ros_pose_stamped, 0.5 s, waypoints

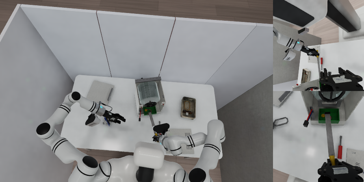R 233 -103 106, 28 16 -95, 34 -94 -6, 16. L 282 142 248, -14 -76 -63, -13 65 -75, 42. Camera 34 44 1269, 41 2 -91, 9 -100 2
right_pose: {position: {x: 0.2328, y: -0.1033, z: 0.1063}, orientation: {x: -0.972, y: -0.166, z: -0.154, w: 0.057}}
right_gripper: {position: 0.0156}
left_pose: {position: {x: 0.2817, y: 0.1424, z: 0.2481}, orientation: {x: 0.030, y: -0.903, z: 0.418, w: 0.090}}
left_gripper: {position: 0.0422}

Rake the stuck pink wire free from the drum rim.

right_pose: {position: {x: 0.2618, y: -0.0869, z: 0.1069}, orientation: {x: -0.983, y: -0.118, z: -0.142, w: 0.021}}
right_gripper: {position: 0.0000}
left_pose: {position: {x: 0.2935, y: 0.1918, z: 0.2594}, orientation: {x: 0.490, y: -0.800, z: 0.237, w: 0.255}}
left_gripper: {position: 0.0559}
